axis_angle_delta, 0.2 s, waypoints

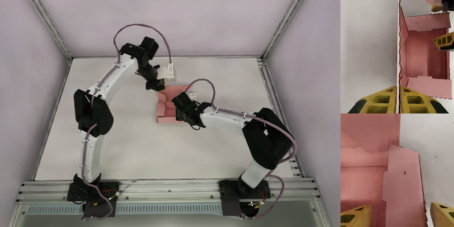R 336 -90 62, 58 0 -82, 2 -100 1, 57. L 409 22 164, 4 -48 -88, -100 -2 -4, 1. Camera -112 -3 852, 49 -1 -87, -1 -100 0

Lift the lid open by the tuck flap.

right gripper: 5.8
left position: -0.2 0.1 0.2; rotation: 0.02 0.99 0.12 0.4; gripper: 0.0
